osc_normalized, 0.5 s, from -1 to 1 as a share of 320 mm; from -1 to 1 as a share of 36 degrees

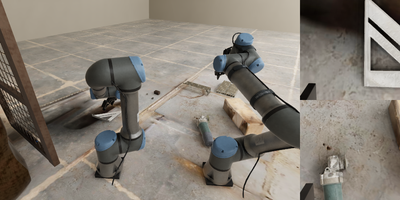R 372 -365 428, 48 -1 -88, -1 -100 1, 88. L 426 421 144, 11 41 -91, 93 -37 -6, 87. Camera -706 17 900, 86 6 -51, 8 -100 0

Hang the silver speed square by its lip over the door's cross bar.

[0.000, 0.000, 0.000, 0.000, 0.000, 0.000, -1.00, 0.003, -0.015, -0.003, -0.001, -0.016, 0.000, -1.00]
